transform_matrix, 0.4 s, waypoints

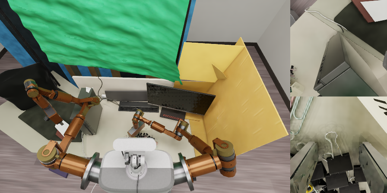R 334 46 16, 1 0 -100, 72 -70 0, 31. L 282 534 429, -3 3 -100, 70 71 0, 84. Camera -144 -50 1318, 56 2 -83, 0 -100 -2
right matrix: 0.697 0.717 0.008 0.334 0.717 -0.697 0.002 0.046 0.007 0.004 -1.000 0.016; gripper: 0.031
left matrix: -0.714 0.699 -0.031 0.282 0.698 0.715 0.034 0.534 0.046 0.003 -0.999 0.429; gripper: 0.084

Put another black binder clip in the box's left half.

right matrix: 0.698 0.716 0.008 0.329 0.716 -0.698 0.000 0.042 0.005 0.006 -1.000 0.015; gripper: 0.028
left matrix: -0.714 0.700 -0.032 0.282 0.699 0.715 0.034 0.534 0.047 0.002 -0.999 0.429; gripper: 0.083
